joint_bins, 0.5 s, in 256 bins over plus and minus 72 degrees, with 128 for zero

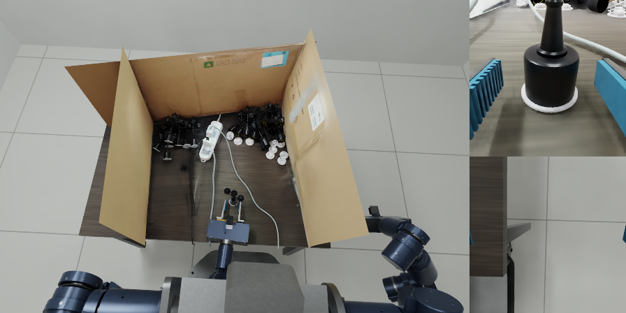R joints 121 -67 60 134 34 -127 -131, 311 -421 164, 32 2 -95, 4 -100 -1, 92. L joints -68 -109 148 -57 122 63 -114, 375 54 24, 98 -9 -19, -9 -100 2, 55. Camera 76 50 1221, 40 0 -92, 5 -100 2

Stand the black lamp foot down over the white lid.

128 128 128 128 128 128 128 254 153 129 133 91 122 118 163 148
